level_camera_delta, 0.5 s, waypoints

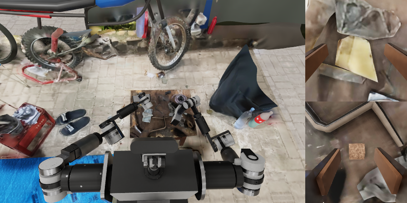R 174 1335 684, -22 97 8, 34 0 94, 41. L -83 1348 893, -6 89 45, 99 -1 15, 74. Camera 1388, 1 84 55, 100 -1 0

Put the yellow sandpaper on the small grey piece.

R500500500500500500501 L500525501501499501500
